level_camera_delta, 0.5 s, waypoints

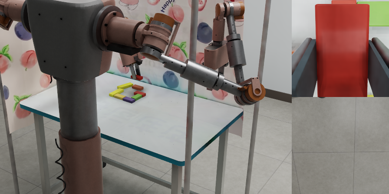R 270 690 1643, 0 100 -1, 58 1 81, 78. L -50 906 2270, 23 96 -17, -59 0 -80, 29. Camera 1015, 0 41 91, 100 0 0

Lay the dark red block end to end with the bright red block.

R500500500 L476535521500499500493
